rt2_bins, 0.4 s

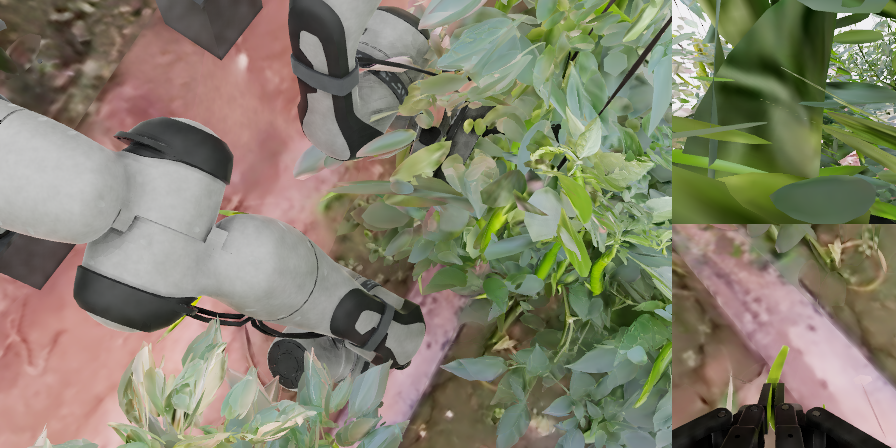R 544 -72 -8, 21 38 -90, 82 -57 -4, 7. L 662 146 490, 99 4 11, 8 -91 -41, 9. Camera 566 -231 1431, -13 19 -97, 82 57 0

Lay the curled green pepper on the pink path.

0 127 129 128 129 128 128 254 128 128 128 128 128 128 254
